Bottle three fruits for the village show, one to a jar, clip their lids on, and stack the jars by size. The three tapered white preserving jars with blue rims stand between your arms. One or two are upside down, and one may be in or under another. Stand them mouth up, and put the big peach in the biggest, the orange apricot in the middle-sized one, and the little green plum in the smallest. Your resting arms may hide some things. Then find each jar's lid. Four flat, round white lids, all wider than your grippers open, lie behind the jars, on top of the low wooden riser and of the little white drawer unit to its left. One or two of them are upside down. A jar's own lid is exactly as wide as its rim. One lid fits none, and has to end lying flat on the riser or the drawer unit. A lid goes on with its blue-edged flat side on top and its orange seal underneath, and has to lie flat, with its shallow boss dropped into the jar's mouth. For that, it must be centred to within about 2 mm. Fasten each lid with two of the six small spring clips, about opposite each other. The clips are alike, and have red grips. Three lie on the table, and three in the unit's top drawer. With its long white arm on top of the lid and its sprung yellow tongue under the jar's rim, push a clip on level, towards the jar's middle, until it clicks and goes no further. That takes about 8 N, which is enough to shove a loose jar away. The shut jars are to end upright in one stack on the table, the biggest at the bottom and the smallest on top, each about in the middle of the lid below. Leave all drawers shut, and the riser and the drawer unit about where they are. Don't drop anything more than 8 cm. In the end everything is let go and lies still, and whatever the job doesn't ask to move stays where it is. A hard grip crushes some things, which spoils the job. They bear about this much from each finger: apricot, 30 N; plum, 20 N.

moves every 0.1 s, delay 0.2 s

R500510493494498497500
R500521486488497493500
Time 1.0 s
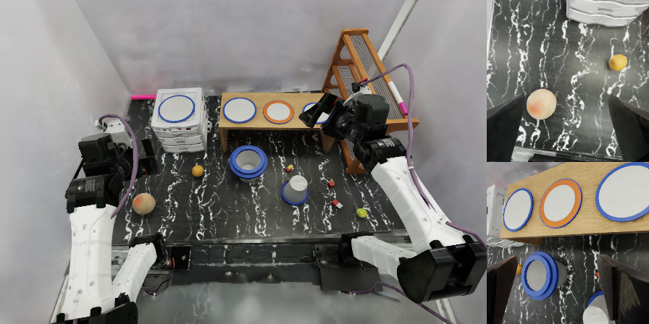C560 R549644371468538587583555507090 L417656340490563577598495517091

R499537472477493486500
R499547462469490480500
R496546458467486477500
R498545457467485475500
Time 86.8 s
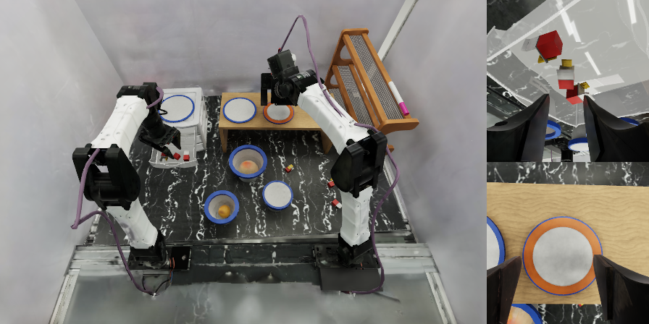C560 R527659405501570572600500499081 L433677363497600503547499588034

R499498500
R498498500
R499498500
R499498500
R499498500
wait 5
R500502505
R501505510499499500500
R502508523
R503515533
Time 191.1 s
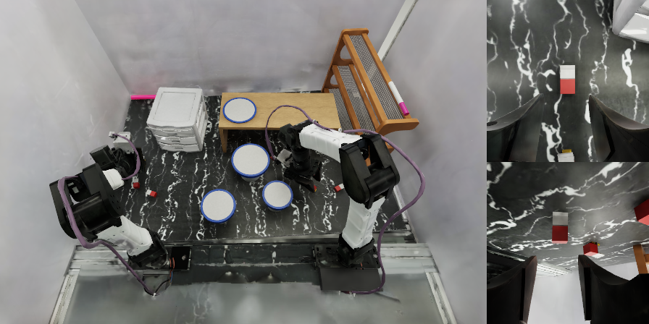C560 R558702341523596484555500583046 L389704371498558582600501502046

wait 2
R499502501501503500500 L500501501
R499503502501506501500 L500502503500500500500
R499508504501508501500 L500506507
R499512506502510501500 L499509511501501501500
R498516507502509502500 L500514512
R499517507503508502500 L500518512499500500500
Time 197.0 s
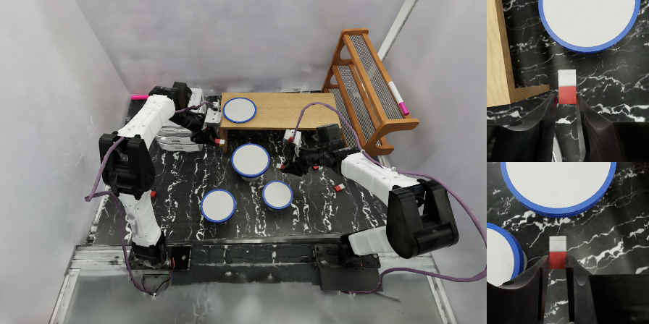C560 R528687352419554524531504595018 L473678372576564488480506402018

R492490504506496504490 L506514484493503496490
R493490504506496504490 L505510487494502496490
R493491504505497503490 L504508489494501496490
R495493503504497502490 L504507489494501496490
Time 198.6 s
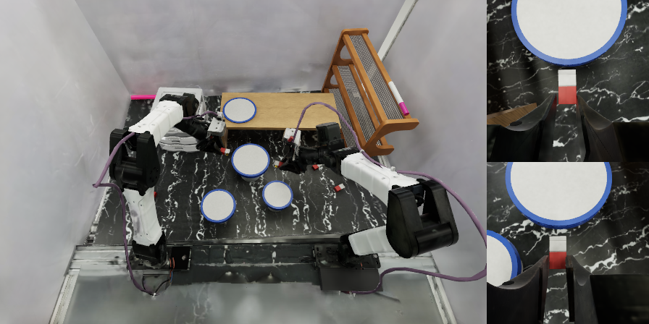C560 R526684353416549524527499596018 L476684367578559479473501404018

hold
hold
hold
hold
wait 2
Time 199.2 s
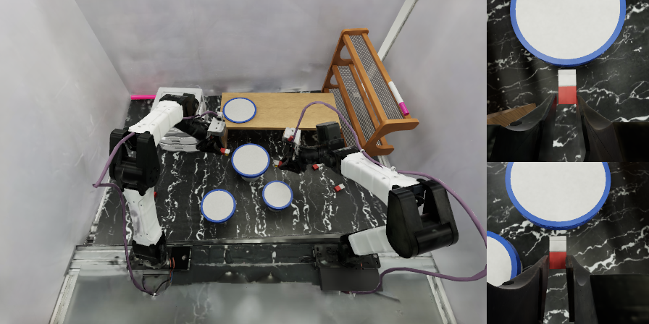C560 R526684353416549524527499596018 L476684367578559479473501404018

hold
R498501502 L501501501
R496501504501501500490 L502502500
R493503506 L503504500
R491505508 L505506500
R491506509 L506507500
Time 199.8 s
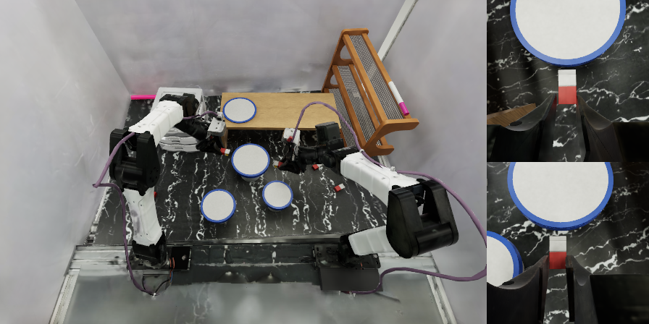C560 R525684353416550523526499596018 L476684367578559479473501404018

R491506509 L506506501
R493503509 L506505502
R494502508 L506504503
R496504508 L505505503
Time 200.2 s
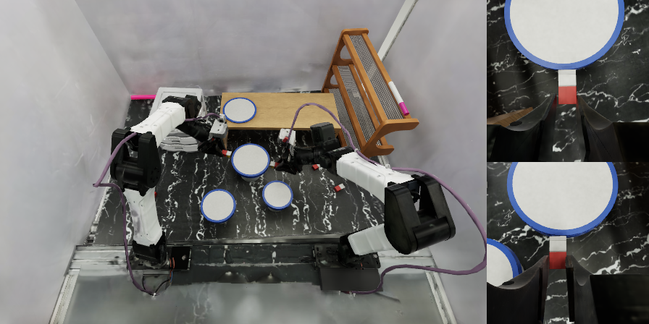C560 R522685353416550522526500597018 L477686366578559478472500404018

R498505508 L504506503
R499508507 L502507503
R500510505 L502507503
R500510503 L501506503
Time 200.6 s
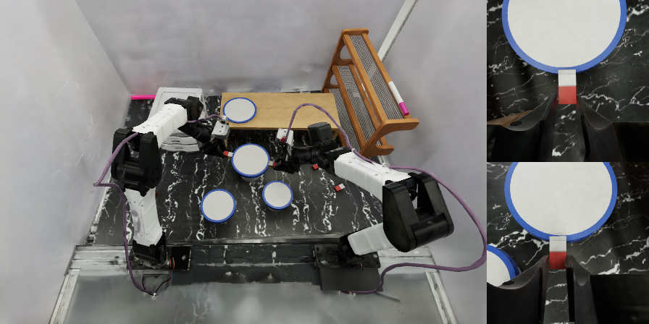C560 R521686354416550523526499597018 L479687366578559478472500404018

R501511501500501500490 L501506502
R501511500 L501504503
R501511500 L501503503
R501510500 L501503503
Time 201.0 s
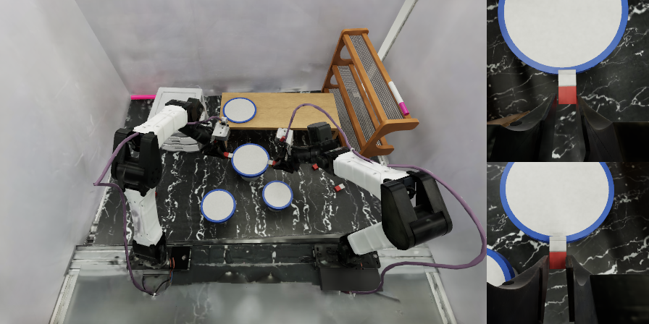C560 R521686355416549524527499596018 L479688365578558478473500404018

R501509499 L501503502
R501509499 L501503503
R501509499 L500503502
R501508500 L500503501
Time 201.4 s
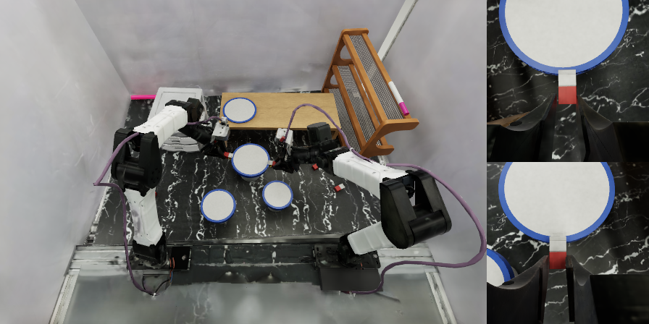C560 R521687355416550524527499596018 L479689366579558478473500404018

R501505499 L499503501
R502505498 L499503501
R502505498 L499503501
R502505497 L499503501
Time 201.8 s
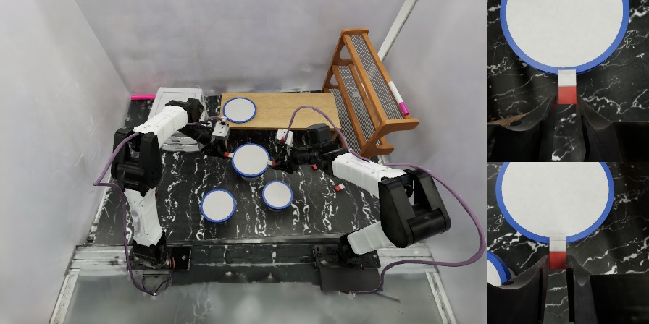C560 R520688356416548525527498596018 L479689366579557478474500404018

R500502499 L501502501
R498500501500500500490 L502500500501499501490
R496500501 L504501500
R495500502499501500490 L506501500
R493500502 L508501500
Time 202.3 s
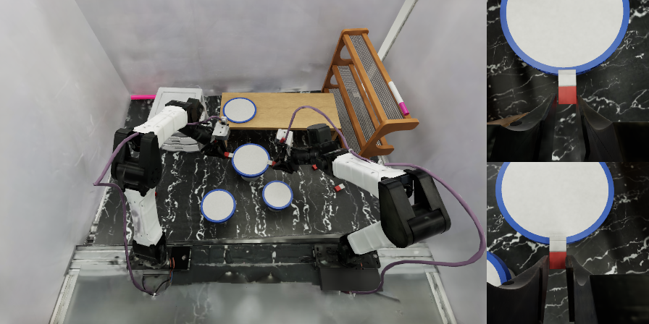C560 R520688356416548525527498596018 L479689366579557478474499403018

R491500502 L510501499
R490500503 L512501499503502501490
R489500502500499499490 L514501498503502501490
R488500502 L513501497503502502490
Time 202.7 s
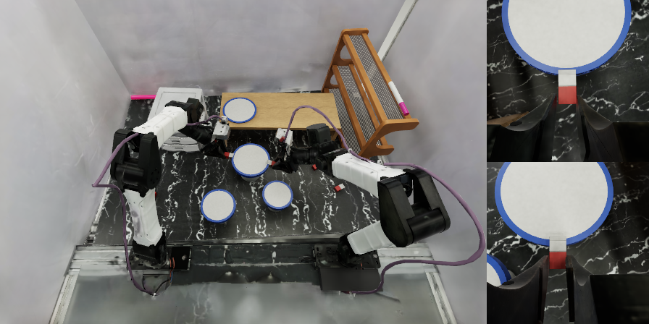C560 R520688356416548525528499596018 L480688366579557479476498403018

R489500502 L513501495502502502490
R489500502 L513501494502503502490
R488500502 L514501493502504501490
R489500502 L514501493501504501490
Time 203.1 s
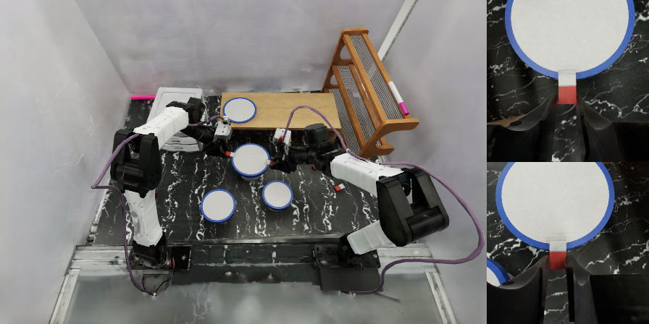C560 R519688356416548525529500596018 L481688366579558481477500403018

R490500502 L513501492500504500490
R490500502 L511501493500503500490
R490500502 L511501493500503500490
R490500502 L511501493500503500490
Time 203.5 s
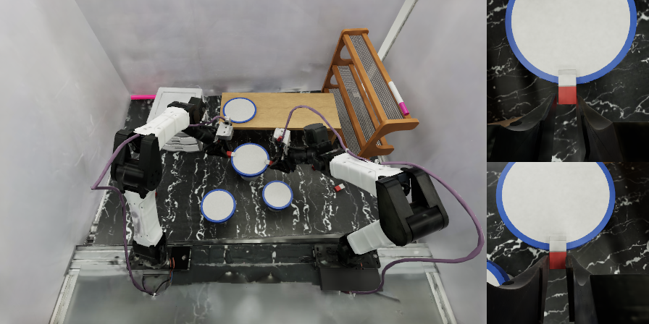C560 R518688356416548526529500596018 L481688366579559481476501403018

R490500502 L511501492500503500490
R490500502 L511501492500503500490
R490500502 L511501492500503500490
R495500501500499499490 L505501496500502500490
R500500500500500500490 L500500500500500500490
L500500500
R500500500 L500500500
R500500500500500500521 L500500500501500500522
R500500500500500500521 L500500500501500500522
R500500499500500500520 L500500500501500500520
R501500499 L500498501
R506498495499499500500 L495494501501501500500
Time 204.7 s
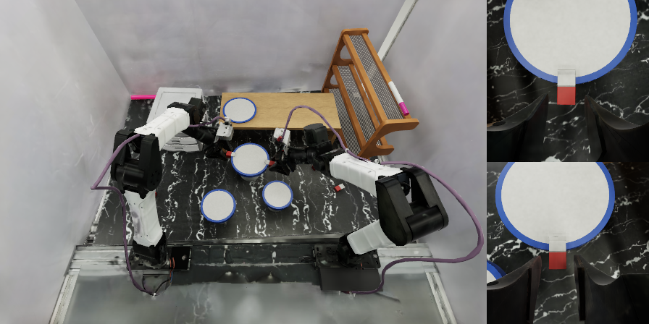C560 R518688356416548526529500596037 L481689366579559481476500403038

R510495492498498499500 L491492499500501501500
R521490486495499498500 L482484497497501501500
R529483481493500498500 L474476496495501501500
R536477484490508497508 L466461500496498502508
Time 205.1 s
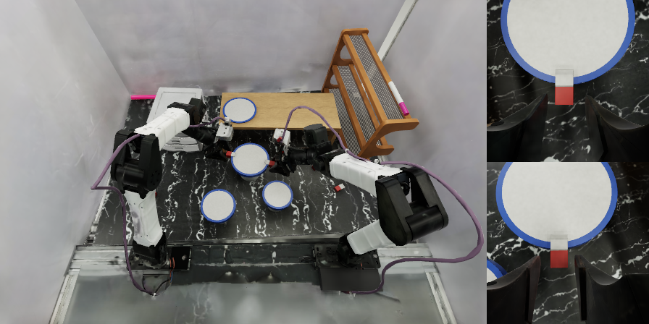C560 R519689355417549525529501596038 L481689365578559480476499403038

R537474488487514495508 L462452500496496503508
R535485490478526492506 L465442497497491504506
R537497493470537488500 L468433496499488506500
R538506492466543486500 L464433491498482507500
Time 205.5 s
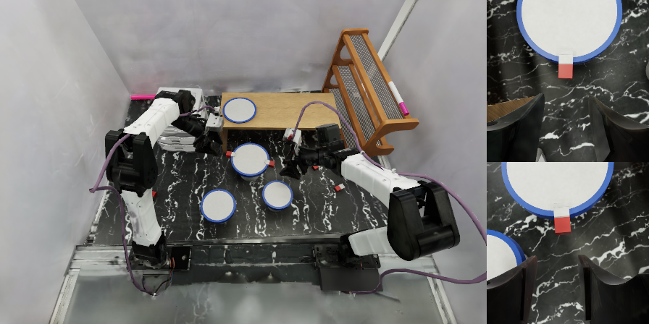C560 R527686352419553526535507593045 L474680367579559481478498402046

R539509493465545485500 L459431487498476508500
R538506495469546484500 L444448490499465506500
R538506497473548484500 L431465496500457505500
R540509495476550483500 L422484496499451505500
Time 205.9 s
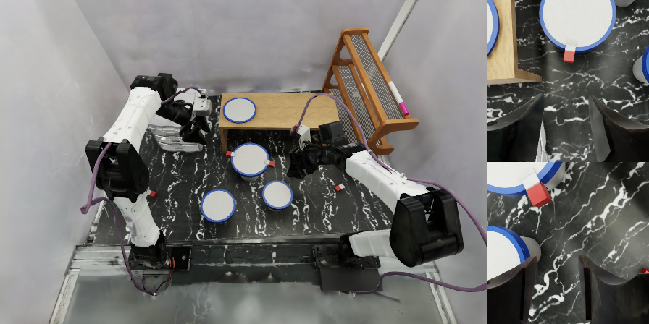C560 R537687350439572533568526569045 L464661368579562495495498400046

R542512492479552482500 L418494497499449506500
R541510493482553482500 L418498498499448506500
R539508495485552481500 L417498498500448506500
R540507497491553480500 L415496499501448506500
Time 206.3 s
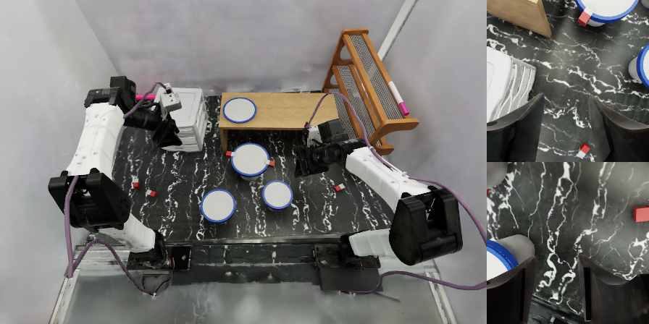C560 R547691348466587536593526526045 L442655363571565528540495409046

R542506497495553479500 L413495498501448506500
R544506495502553478500 L412495498502448507500
R546506494506554476500 L411496496501447507500
R547509492509553475500 L417499497503451507500
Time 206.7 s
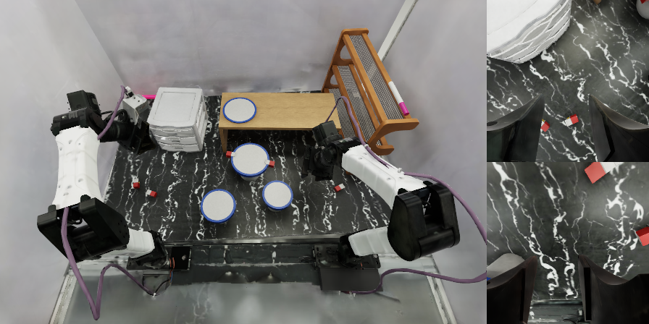C560 R555695347497594535597511479045 L418655360547568556580496440046

R549510490511552475500 L421500498505455507500
R552509491518549474500 L437516503509464508500
R553507491525546472500 L450529508512471509500
R550508488527540472500 L465546509513477509500
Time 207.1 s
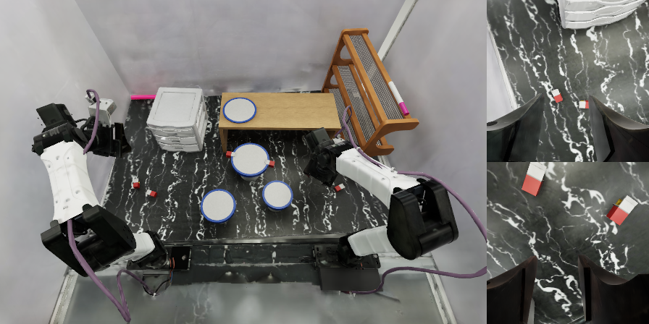C560 R563697346526590535582499442045 L399657357519570569597497476046

R545508488528534473500 L470550511514480509500
R537506491522526477500 L475553509513483509500
R531502493516518480500 L478554508512486509500
R523495498511511485500 L483552495508488507500
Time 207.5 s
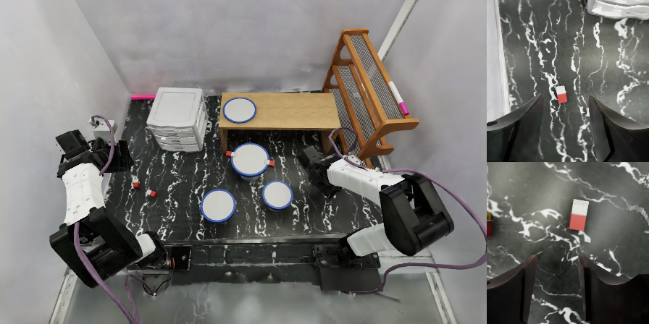C560 R574705340559574533551497414045 L393679355502569572600497499046

R518491500507506488500 L486550483505490505500
R515489500505503490500 L484533480504492505500
R513489499502502490500 L481519480504493506500
R513490498501501490500 L481501494506496507500
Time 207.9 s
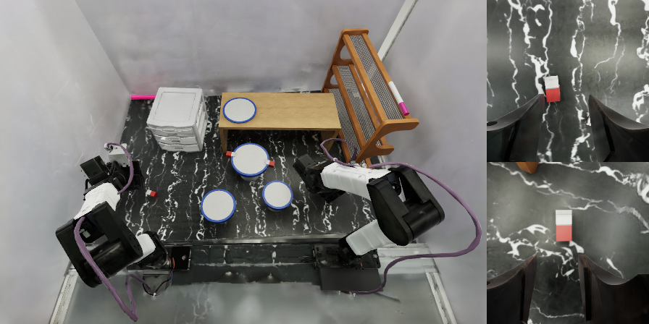C560 R577707339568566532540503409045 L394702348498570571600495508046

R512491498500500491500 L484492503507499508500
R511491498500500492500 L487488508507501508500
R509492498499499493500 L489488508506501507500
R506494498499500495500 L490490506505500506500
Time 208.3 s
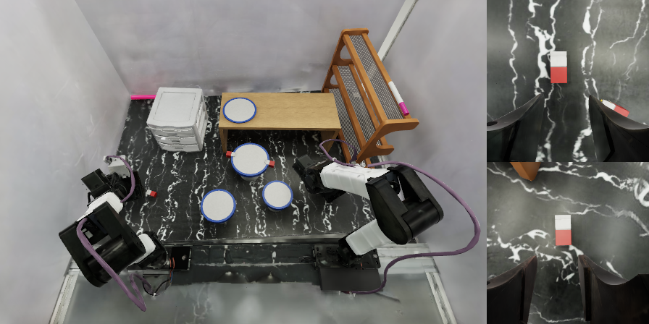C560 R579706339571562533539503408045 L392707343494570571599495514046

R503496499 L490491506504500506500
R500498500 L491492505503500505500
R498499502 L493495503502500504500
R497500503 L495497501
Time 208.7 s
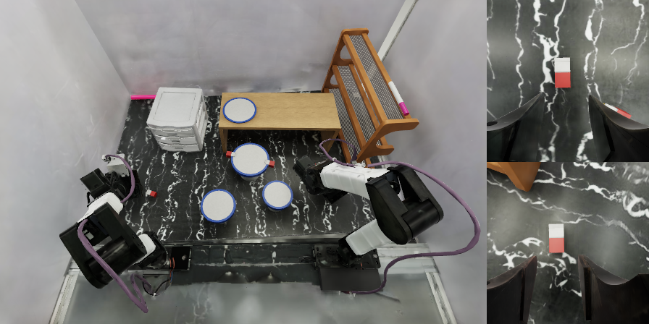C560 R581705338575559532539500408045 L391705344492568573599498513046

R497500503 L497498501
R498500503
R498501502
R499501501
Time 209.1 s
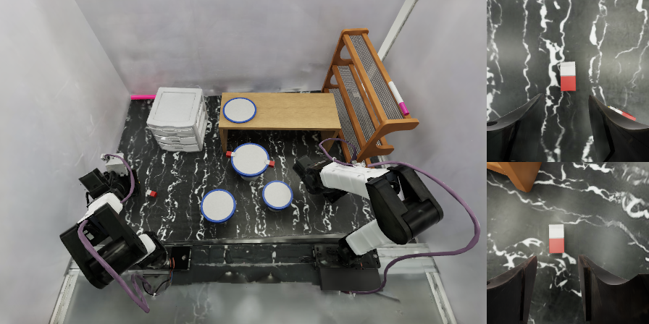C560 R581704338575558532540500408045 L390704345490566574599500513046

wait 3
R499501501 L499501501
R500502502500499501500 L499501503500499501500
R501503504501499501500 L498503506
R502504505501498502500 L498504509501499501500
R504506504 L499508509
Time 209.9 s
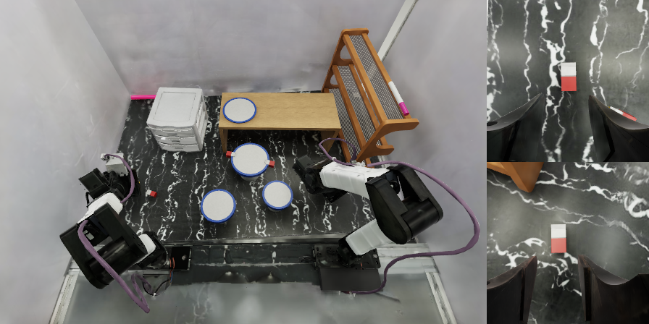C560 R581704339574558533540501408045 L389704345490566574599501513046

R507507501 L499510509
R509509499 L499511508
R509510498 L500512507
R508511498 L501513504
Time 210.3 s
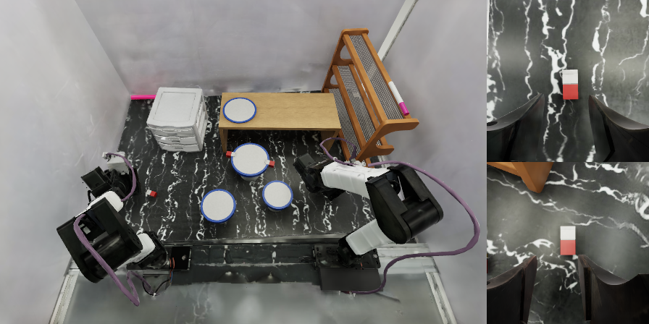C560 R581705342573559535541503409045 L389705347489565575599503512046

R508512497 L502515503499499498500
R509513496 L503514501499499497500
R510514494 L503512500498499497500
R509512493497501499500 L504508500
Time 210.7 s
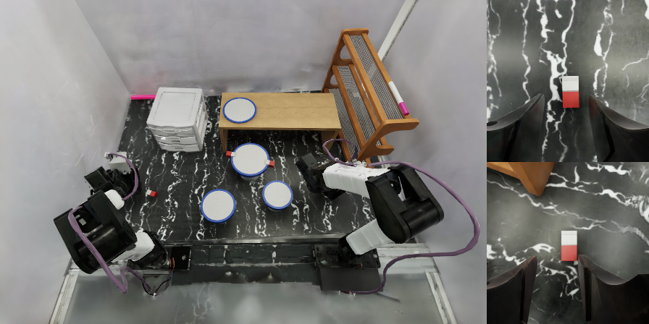C560 R582707343573559536542504409045 L388708349489565575599503512046

R508511493497501499500 L504506499
R506508494 L503506499
R506507494 L503506498499498498500
R506505493 L503506498499498498500
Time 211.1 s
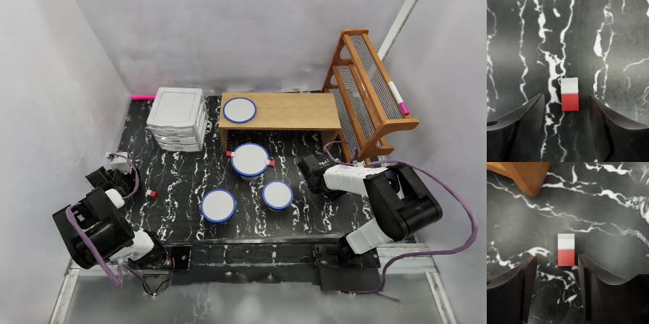C560 R583709342573559535541503409045 L388709349490566575599503511046

R506505493 L503506498499498497500
R506506492497500499500 L503506498499499497460
R506506492497500499500 L502504498499499498460
R505505493 L501502499500500499466
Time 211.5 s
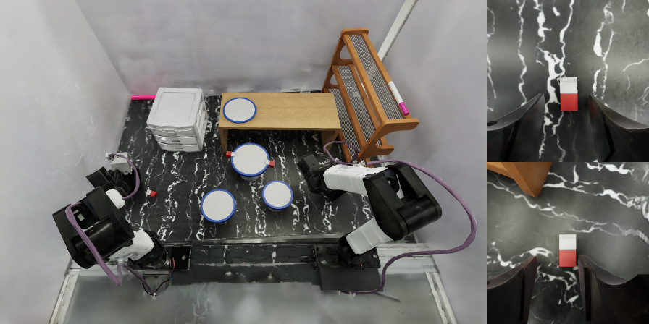C560 R583709343573559535541504409045 L389710349490566574599502512040

R503502497 L501501499500500500484
L501501499500500500484
L501501499499500500484
R499500500500500501460
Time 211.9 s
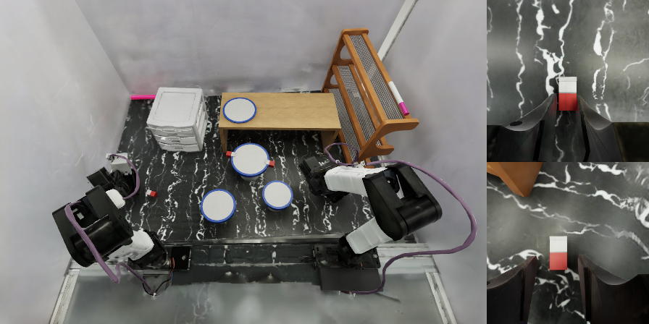C560 R585710341574559534541501409045 L389711349490566574599501513018

R499500500500500501460
R499500500500500501465
R499500500500500501483
R499500500500501501483
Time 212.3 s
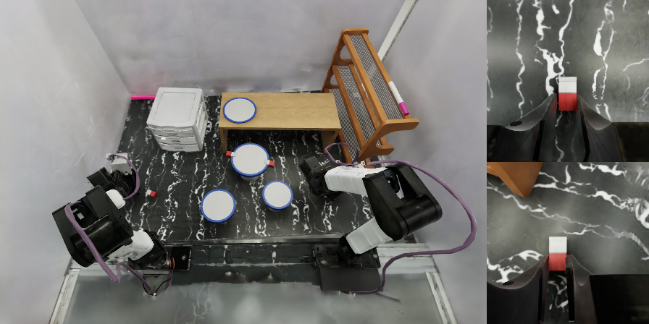C560 R585711341574559534541501409018 L389711349490566575599501513018

R499500500500501501483
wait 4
R499499500 L504497495498500498490
R500499499 L506494492496500497490
R501492496498500499490 L509485489494502496490
R502484493496500499490 L510477490494504496490
R498473493495496499490 L519472490494517499490
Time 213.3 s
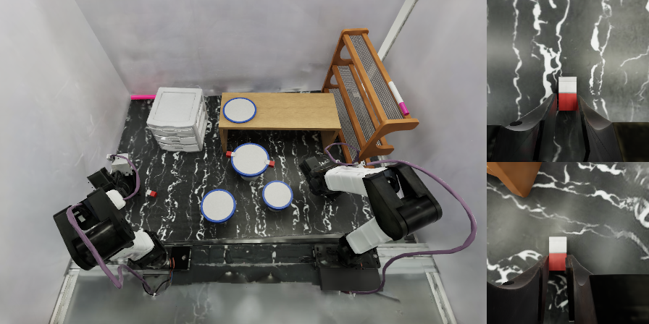C560 R585711341574559533541500409018 L390710347491568572599500513018

R494463496496493500490 L529471488494530502490
R477462492492479503490 L541474484493542503490
R463466486485466505490 L549478481493550503490
R447470480482454508490 L552478480495553502490
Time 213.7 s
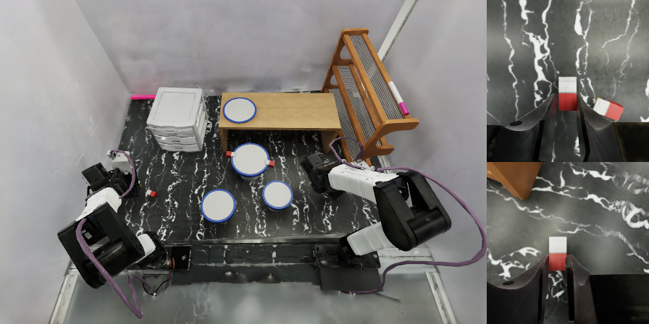C560 R584704339572561533542499409018 L395704343499575567600500502018

R440471479481448509490 L553477479497553501490
R437470480482447509490 L554475480499553499490
R435470480483446510490 L555473481501552497490
R434469481485446510490 L555472482503551495490
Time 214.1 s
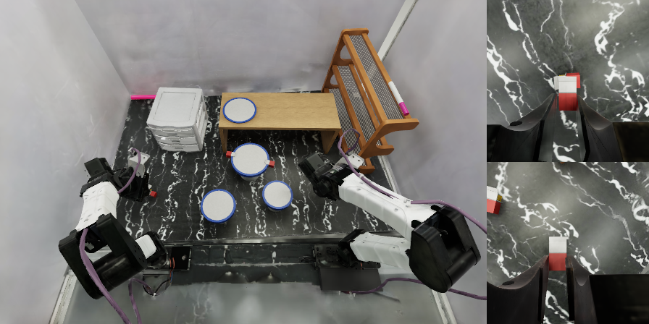C560 R570693335548572549574496433018 L408699336525581553590501457018

R434468482487445511490 L555473481504550492490
R435469484493445509490 L555474480505549490490
R435471487498445509490 L555474480505547488490
R431477490507445510490 L556474481506546485490
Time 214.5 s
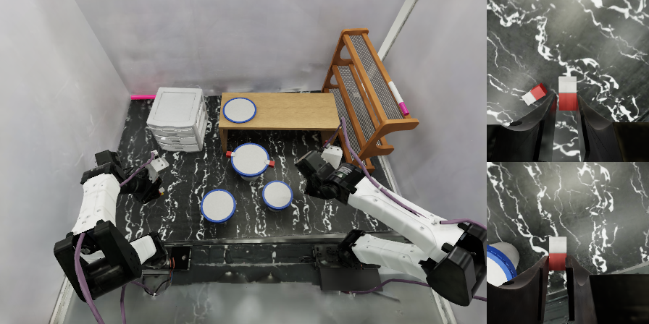C560 R552684330514583554597500476018 L422693331546582534560499420018

R427480495515445513490 L557473482507544483490
R424482496520444516490 L555475484506539482490
R426487493522444516490 L553477485506535483490
R428491489521443515490 L543488491505526485490
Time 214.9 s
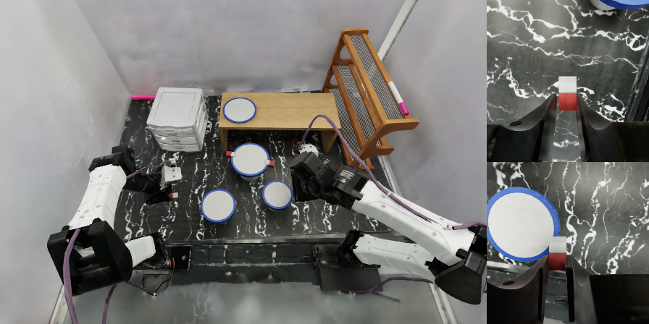C560 R535679325480583552597507525018 L436688325562578510518498402018

R428490487522443515490 L534497496505519487490
R428488485522442516490 L523502499503510489490
R429488483522442517490 L517505498501505491490
R432491485521447516490 L513503500501501492490
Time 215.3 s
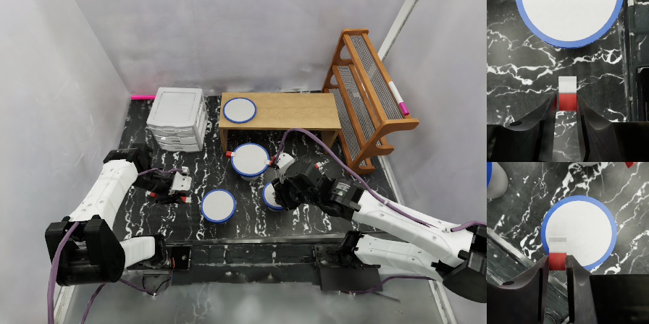C560 R520680320448574543572510569018 L447686321568573492489499401018

R436493487519452516490 L511500502501500492490
R446500490516463513490 L510497504502500492490
R456506492512472511490 L510496503501499492490
R469509493509481509490 L510497503501499492490
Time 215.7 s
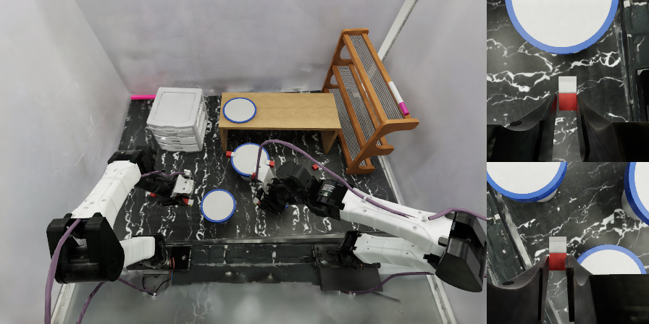C560 R505682317428565522534506594018 L448688320569572490487499401018

R478508494507487507490 L509497503501499492490
R483501496506491508490 L508497502501500493490
R484495497506493508490 L506497502501500495490
R484492498505493508490 L505498501501500497490
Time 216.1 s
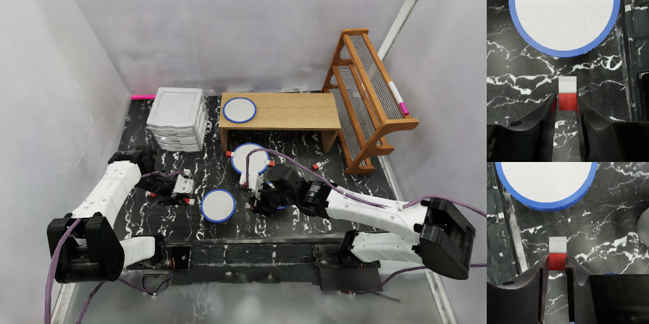C560 R500688315425564513520503598018 L449688320571570491487500401018

R485492498505494507490 L502499500
R486493497505494507490
R487493498505494507490
R488493498504495507490
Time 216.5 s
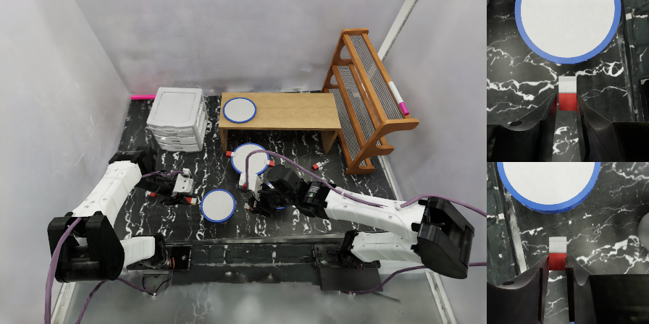C560 R499688315424563513519503598018 L451687321574567491487501401018

R491494500503497505490
R493494501502498504490
R495496501502499502490
R498498501
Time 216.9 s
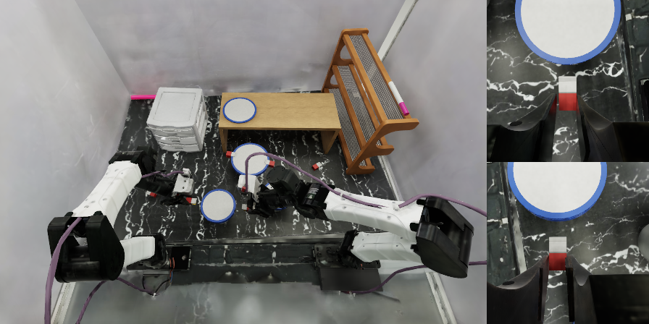C560 R497687314421560511515501599018 L451687321574567491487501401018

hold
hold
hold
hold
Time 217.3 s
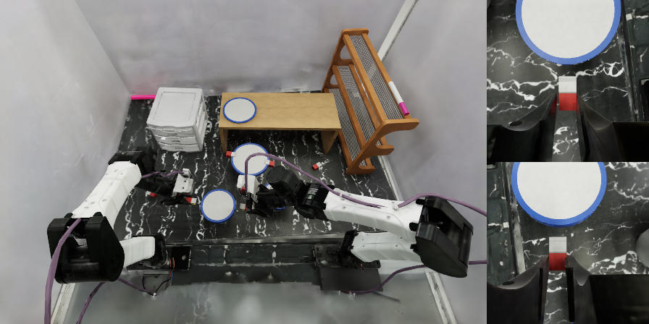C560 R496686314419558511513500599018 L451687321574567492487502401018

R498501502 L501501500
R495501502500501501490 L503502501500499500490
R492503503 L506503501499498500490
R489502504 L508503502
R488502504 L509503502
R489501504 L509502502
R490499505 L508502502
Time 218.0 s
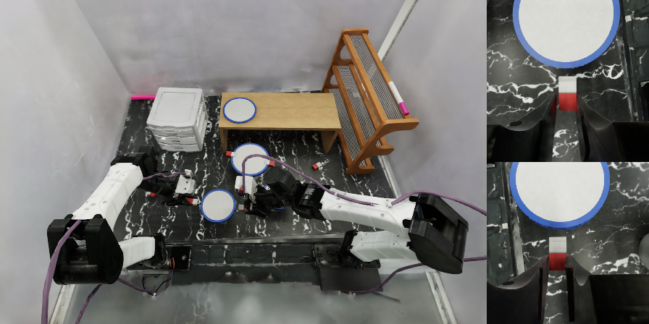C560 R494688314420559510512500599018 L452688320573567491487501401018

R491496505 L507501503501499500490
R492496506501503502490 L505503504
R492496506501503502490 L504504504
R493498506501503502490 L502507503
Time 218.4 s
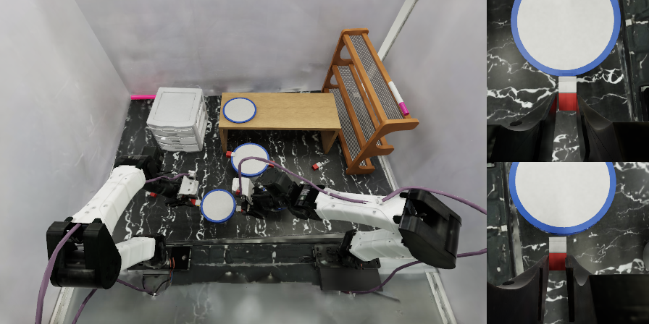C560 R492690314420559509511500599018 L454688320573568491486502401018

R495500505500503501490 L502507503
R496500505 L501506502500499499490
R497501504 L502505502
R497500504 L501505502
